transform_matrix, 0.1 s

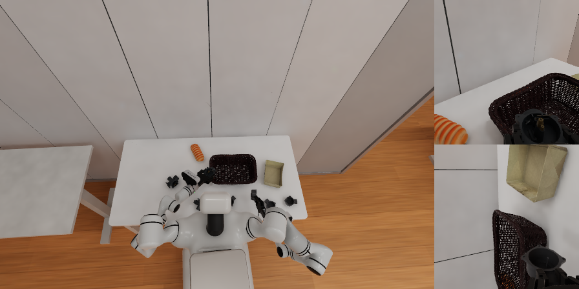R 224 -254 108, 89 26 -36, -37 -1 -93, 20. L 374 16 169, 68 -56 -47, -64 -77 0, 54. Camera -190 -2 1444, 51 -3 -86, -5 -100 0
right matrix: 0.250 -0.371 0.894 0.224 -0.965 -0.015 0.263 -0.254 -0.084 -0.928 -0.362 0.108; gripper: 0.020
left matrix: 0.361 -0.638 0.680 0.374 -0.297 -0.770 -0.565 0.016 0.884 0.002 -0.468 0.169; gripper: 0.054

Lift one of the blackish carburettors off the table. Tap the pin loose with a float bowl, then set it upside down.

right matrix: 0.138 -0.414 0.900 0.216 -0.941 0.227 0.249 -0.266 -0.308 -0.881 -0.359 0.099; gripper: 0.000
left matrix: 0.361 -0.638 0.680 0.374 -0.298 -0.770 -0.564 0.016 0.884 0.001 -0.468 0.169; gripper: 0.013
